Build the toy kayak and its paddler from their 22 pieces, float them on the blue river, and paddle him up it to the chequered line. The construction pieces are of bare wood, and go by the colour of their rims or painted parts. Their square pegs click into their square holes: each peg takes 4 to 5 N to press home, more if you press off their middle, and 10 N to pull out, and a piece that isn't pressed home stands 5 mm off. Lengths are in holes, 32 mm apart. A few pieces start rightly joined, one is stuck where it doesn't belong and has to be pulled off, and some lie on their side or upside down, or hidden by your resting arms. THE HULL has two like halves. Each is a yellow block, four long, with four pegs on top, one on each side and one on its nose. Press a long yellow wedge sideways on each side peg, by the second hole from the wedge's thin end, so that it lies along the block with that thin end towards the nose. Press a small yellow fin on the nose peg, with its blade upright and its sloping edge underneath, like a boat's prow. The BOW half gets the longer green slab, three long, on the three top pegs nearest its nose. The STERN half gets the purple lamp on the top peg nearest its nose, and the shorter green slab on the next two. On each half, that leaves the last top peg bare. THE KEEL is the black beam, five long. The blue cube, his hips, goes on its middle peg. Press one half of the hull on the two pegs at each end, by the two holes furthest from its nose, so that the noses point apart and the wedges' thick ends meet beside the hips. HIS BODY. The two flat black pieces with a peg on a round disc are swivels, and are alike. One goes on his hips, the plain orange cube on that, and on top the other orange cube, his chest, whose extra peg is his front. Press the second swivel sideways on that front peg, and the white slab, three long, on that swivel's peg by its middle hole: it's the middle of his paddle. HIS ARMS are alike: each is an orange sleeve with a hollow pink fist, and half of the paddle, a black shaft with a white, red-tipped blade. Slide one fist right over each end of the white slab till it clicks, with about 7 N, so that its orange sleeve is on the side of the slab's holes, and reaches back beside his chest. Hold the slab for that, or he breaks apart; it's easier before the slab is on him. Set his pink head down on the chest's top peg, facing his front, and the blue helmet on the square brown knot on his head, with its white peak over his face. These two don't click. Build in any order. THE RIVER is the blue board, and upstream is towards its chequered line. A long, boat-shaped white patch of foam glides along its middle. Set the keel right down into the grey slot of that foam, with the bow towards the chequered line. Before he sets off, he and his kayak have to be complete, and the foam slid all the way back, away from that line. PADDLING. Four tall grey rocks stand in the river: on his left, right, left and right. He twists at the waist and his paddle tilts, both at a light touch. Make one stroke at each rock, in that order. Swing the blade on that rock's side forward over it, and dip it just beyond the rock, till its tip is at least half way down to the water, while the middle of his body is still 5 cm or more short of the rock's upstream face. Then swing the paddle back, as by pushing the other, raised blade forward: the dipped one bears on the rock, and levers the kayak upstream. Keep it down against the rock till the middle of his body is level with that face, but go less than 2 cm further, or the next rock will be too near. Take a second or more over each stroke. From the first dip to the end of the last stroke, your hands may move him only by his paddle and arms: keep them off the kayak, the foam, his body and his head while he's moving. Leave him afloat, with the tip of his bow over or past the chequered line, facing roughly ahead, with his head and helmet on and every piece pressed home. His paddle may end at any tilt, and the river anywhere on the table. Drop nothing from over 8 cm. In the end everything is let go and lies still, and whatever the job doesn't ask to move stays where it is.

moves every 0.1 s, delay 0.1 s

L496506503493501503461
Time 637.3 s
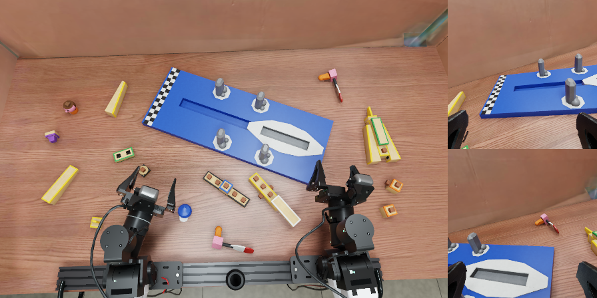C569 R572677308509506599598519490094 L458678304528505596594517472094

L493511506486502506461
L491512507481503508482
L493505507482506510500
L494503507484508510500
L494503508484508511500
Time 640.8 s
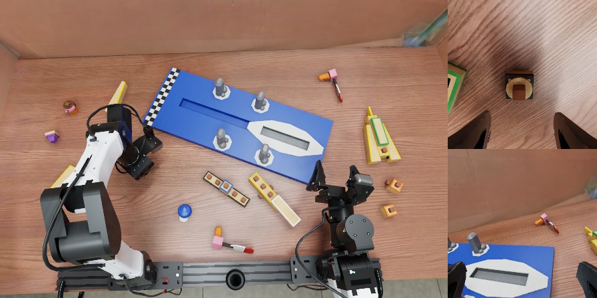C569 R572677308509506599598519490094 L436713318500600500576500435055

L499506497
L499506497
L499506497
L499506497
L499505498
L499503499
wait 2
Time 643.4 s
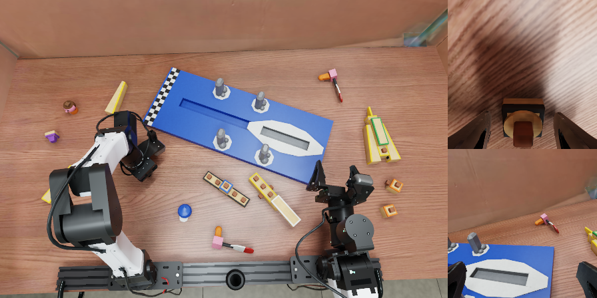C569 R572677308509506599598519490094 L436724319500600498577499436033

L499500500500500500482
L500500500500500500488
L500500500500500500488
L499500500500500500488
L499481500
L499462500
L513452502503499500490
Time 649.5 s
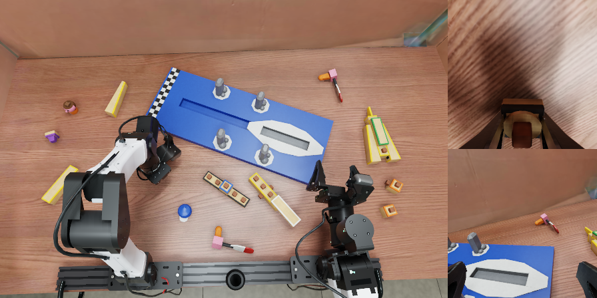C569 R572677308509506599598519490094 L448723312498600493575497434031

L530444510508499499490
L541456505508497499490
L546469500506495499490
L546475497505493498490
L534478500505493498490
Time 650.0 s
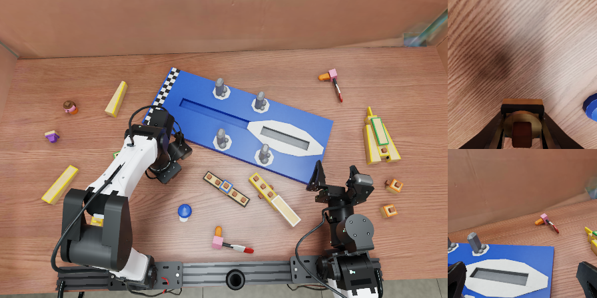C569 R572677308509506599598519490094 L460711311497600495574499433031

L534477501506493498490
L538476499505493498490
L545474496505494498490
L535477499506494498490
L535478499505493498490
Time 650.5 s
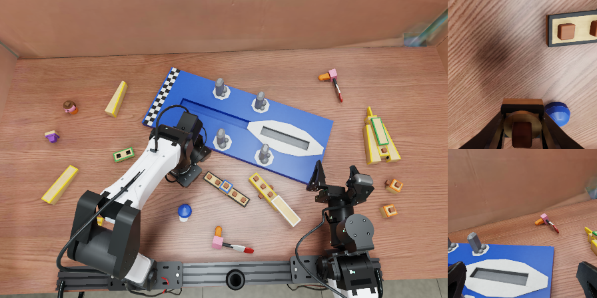C569 R572677308509506599598519490094 L474707308497600496576499435031

L538477496505493498490
L546475495505494497490
L534480497504494498490
L534482496503494498490
L537484494502494499490
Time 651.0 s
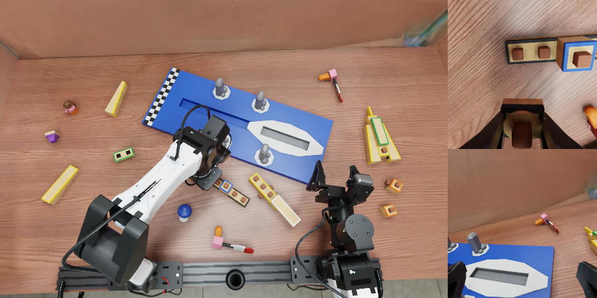C569 R572677308509506599598519490094 L486701305498600498579500438031

L542484492501494499490
L535486494501494498490
L528489493502497498490
L523491490502501499490
L518493491
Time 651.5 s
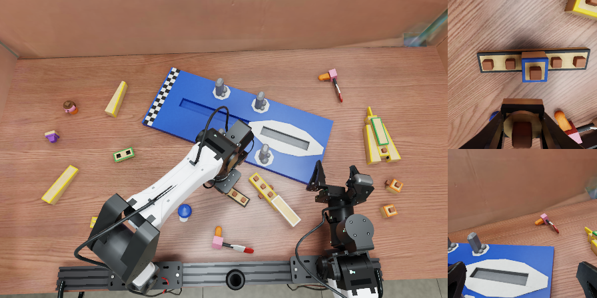C569 R572677308509506599598519490094 L499699301499600498579500438031

L512498497501499499490
L507502503501497499490
L505505503501496499490
L505506503501496499490
L503507500500497500490
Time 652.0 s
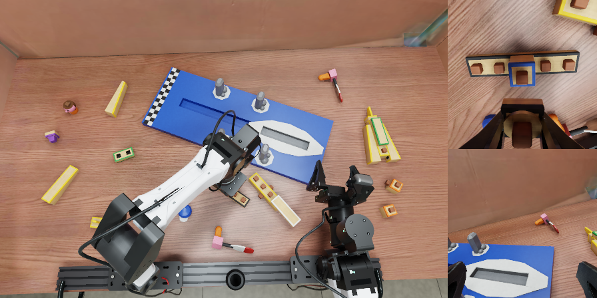C569 R572677308509506599598519490094 L501701301499600499579500439031

L501508500499497501490
L501508500500496501490
L501507500500496500490
L500504500500497500490
hold
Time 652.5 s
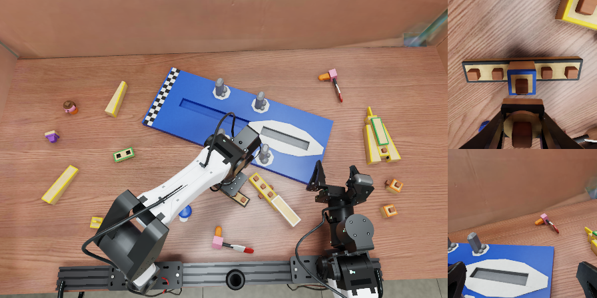C569 R572677308509506599598519490094 L501703301499600499580500440031

hold
hold
L501505502500497500490
L502508503501496500490
L502510503501496500490
L501507502501497500490
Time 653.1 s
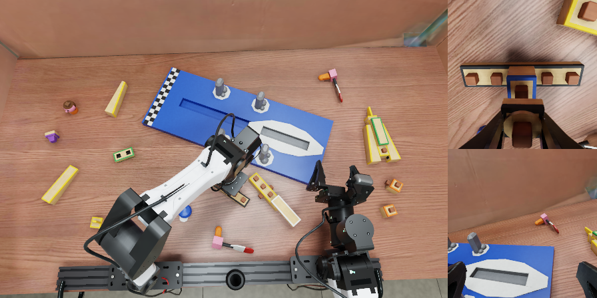C569 R572677308509506599598519490094 L502706302500600500582500443031

L501503500501499501490
L502500499502501502490
L501502500501500502490
L500505501501499501490
L500507503500498500490
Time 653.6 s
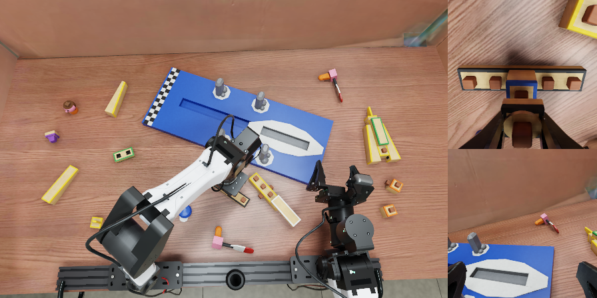C569 R572677308509506599598519490094 L502707303500600500582500443031

L500505501
L500502500
hold
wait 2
L499501501
L499502501
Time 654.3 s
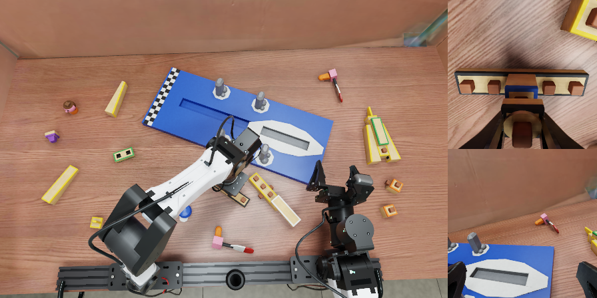C569 R572677308509506599598519490094 L502709303500600500583500444031

L499503501
L498504501500499501490
L498504500499499502490
L498504500
L498504500
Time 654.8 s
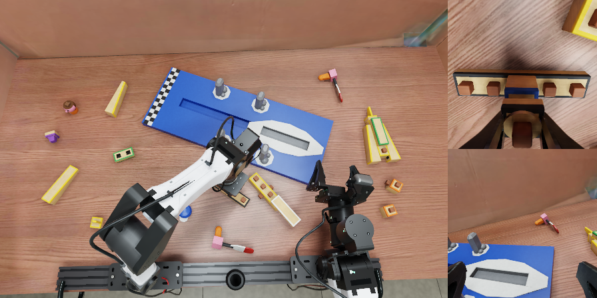C569 R572677308509506599598519490094 L502709303500600500583500444031

L498506500499500502490
L497508499498500503490
L497509499498500503490
L497511499497500503490
L497512498497500504490
L496513498497500504490
L497511498497500503490
L496510496498501503490
L494514494498501503490
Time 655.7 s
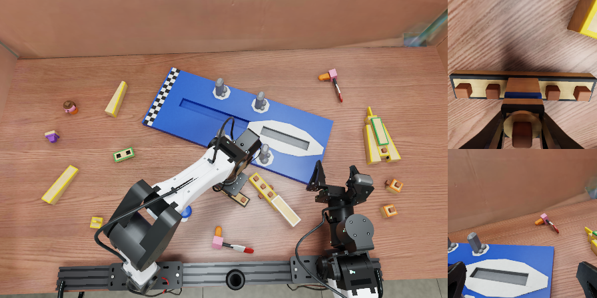C569 R572677308509506599598519490094 L502712303498600498583500445031

L492518492498501504490
L490521489497501504490
L489524488496501505490
L488527487494501506490
L490525488494501506490
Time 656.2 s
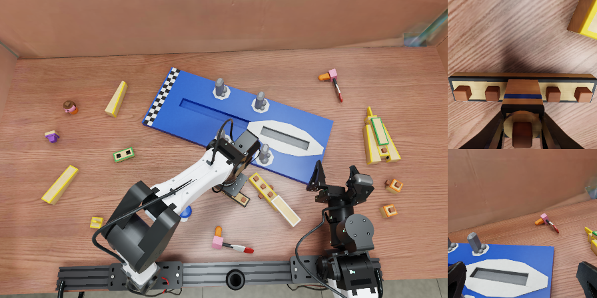C569 R572677308509506599598519490094 L502712303500600499583500445031

L490525488494501506490
L490525489494501506490
L489525489494501506490
L496511496498501503490
L502498503503501499490
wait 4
L500500500501501500528
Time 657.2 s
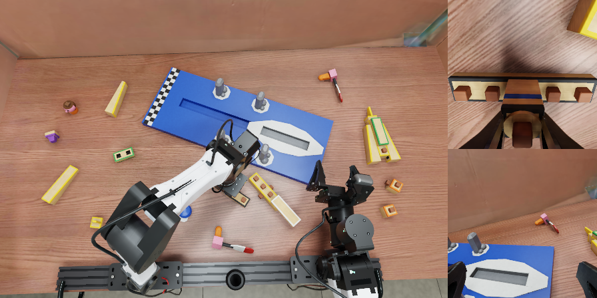C569 R572677308509506599598519490094 L502712303500600500583500445031

L500500500501501500528
L500500500501501500517
hold
hold
hold
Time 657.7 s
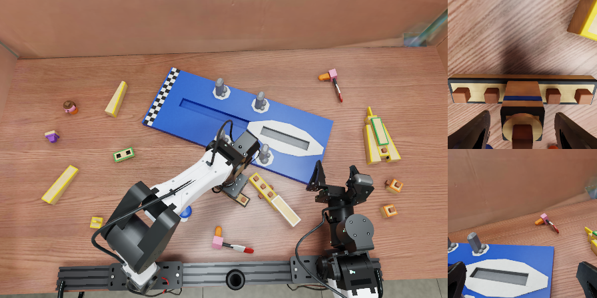C569 R572677308509506599598519490094 L502713303500600500583500445057

hold
hold
R486504499493502502462 L500498500
R471508499486504503462 L500498500
R480502498488507503481 L501498500
R494492498492515504500 L503483503502500499500
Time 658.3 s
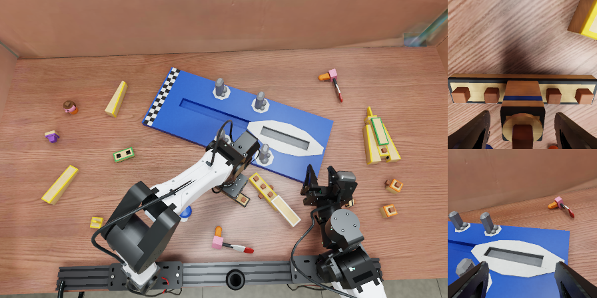C569 R560683308500522598599516496056 L502713303500600500583500445057

R494490499492518506500 L505468505504500498500
R488491500492515507500 L508461509505501496500
R484491500492516509500 L505452511508499494500
R478490500491516511500 L497448508508498495500
R480488502495514511500 L494456506507498496500
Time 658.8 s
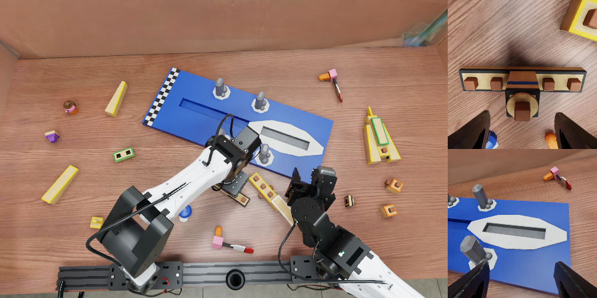C569 R552687306513546588598509480056 L501702302501600501584499445057

R480487504498514513500 L483468509510494495500
R480489503497512512500 L471478507512492496500
R474489504495511512500 L457484503512489497500
R479490504498509511500 L466487502509491499500
R476493503497508511500 L466489502509491499500
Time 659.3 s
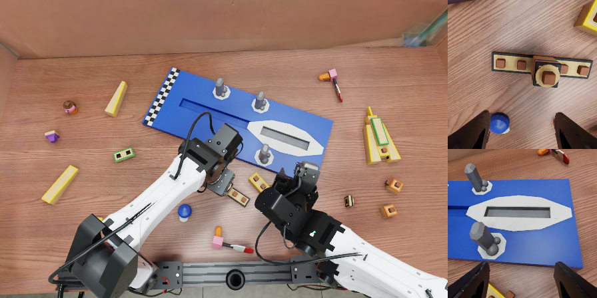C569 R545687306520556580595510469056 L490695303506599512588500453057

R474495501494507510500 L463491502510491499500
R468497502491507510500 L455490501511489499500
R473496502494506510500 L466489502510492499500
R472497501494506510500 L466490502509493499500
R471499500492506509500 L462492501509492499500
